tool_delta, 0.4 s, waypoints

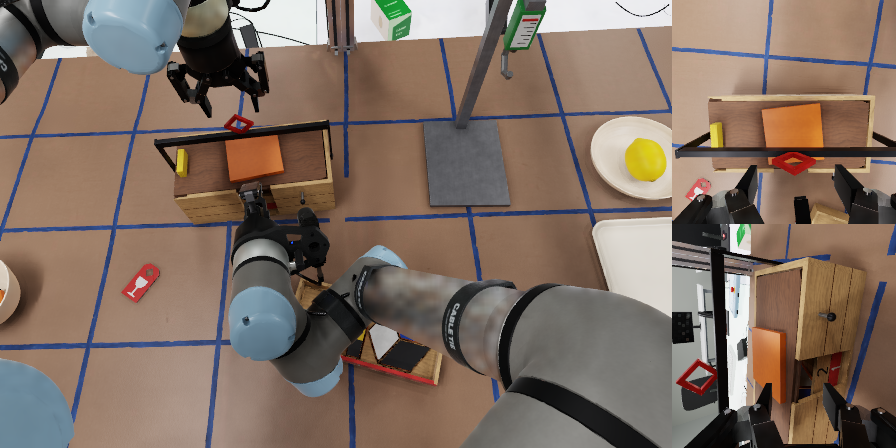R -164 659 349, -18 54 82, 11 84 -52, 50. L -191 550 459, 0 100 0, 99 0 11, 72. Camera 798, -4 91 42, 100 5 0

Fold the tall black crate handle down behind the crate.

R500500500500500500499 L500500532499501501501
